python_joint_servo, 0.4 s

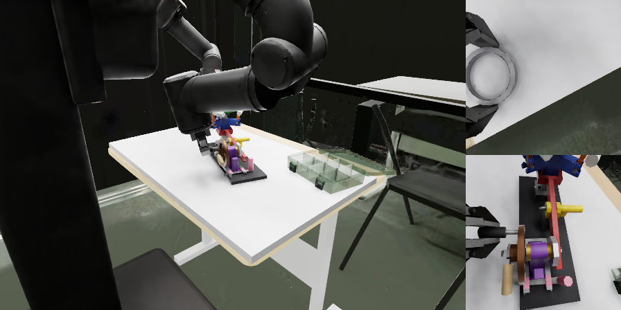R joints 153 -142 -73 -120 -93 -39 -63, 173 -16 75, 37 25 -89, -32 -87 -38, 17. L joints 112 153 64 -39 -101 -46 19, 453 348 4, 0 -1 -100, 50 87 0, 81. Camera -279 -695 402, 59 71 -40, 77 -64 0
right.servo_j([2.676, -2.481, -1.277, -2.099, -1.620, -0.680, -1.102])
right.gripper.move(0.017)
left.servo_j([1.950, 2.668, 1.113, -0.687, -1.764, -0.798, 0.333])
left.gripper.move(0.081)

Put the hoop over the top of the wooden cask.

right.gripper.move(0.000)
left.servo_j([1.928, 2.642, 1.116, -0.739, -1.755, -0.817, 0.307])
left.gripper.move(0.040)
